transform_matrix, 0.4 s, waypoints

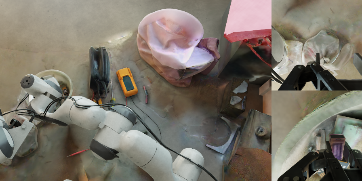R 562 288 45, 11 -6 -99, 39 92 -1, 26. L 284 382 342, 6 8 -99, -81 59 0, 63. Camera -10 -74 1315, 39 -8 -92, -20 -98 0
right matrix: -0.915 0.386 0.113 0.562 0.383 0.922 -0.055 0.288 -0.125 -0.007 -0.992 0.045; gripper: 0.026
left matrix: -0.590 -0.805 0.062 0.284 -0.801 0.593 0.084 0.382 -0.104 -0.001 -0.995 0.342; gripper: 0.063

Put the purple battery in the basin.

right matrix: -0.920 0.375 0.110 0.565 0.373 0.927 -0.045 0.292 -0.119 0.000 -0.993 0.035; gripper: 0.012
left matrix: -0.590 -0.805 0.062 0.284 -0.801 0.593 0.083 0.382 -0.104 -0.001 -0.995 0.341; gripper: 0.062
